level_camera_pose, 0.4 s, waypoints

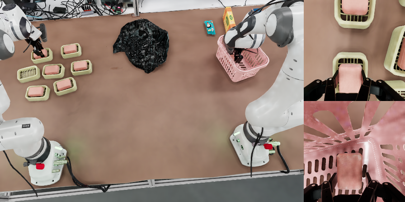R 491 1100 844, 0 100 -1, -13 1 99, 69. L -735 1075 894, 0 100 0, 26 0 -97, 54. Camera 1116, -2 90 45, 100 2 0
R623775461500600499487501599069 L316769474500600500526500403054

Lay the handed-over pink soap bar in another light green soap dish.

R623774461500600500487500599068 L316768474500600500526499403013
